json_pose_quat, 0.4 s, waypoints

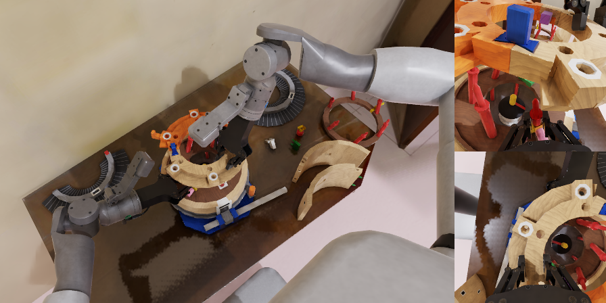R 388 -164 253, -4 44 -90, 100 10 0, 24. L 446 -93 143, -15 -94 -32, -97 7 23, 16. Camera 130 48 901, 37 -31 -88, -65 -76 0
{"right": {"position": [0.388, -0.164, 0.253], "rotation": [0.169, -0.654, -0.721, -0.153], "gripper": 0.024}, "left": {"position": [0.446, -0.093, 0.143], "rotation": [0.486, 0.600, -0.548, 0.321], "gripper": 0.016}}

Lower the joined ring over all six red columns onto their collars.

{"right": {"position": [0.406, -0.171, 0.215], "rotation": [0.161, -0.636, -0.741, -0.141], "gripper": 0.011}, "left": {"rotation": [0.486, 0.601, -0.546, 0.323], "gripper": 0.000}}
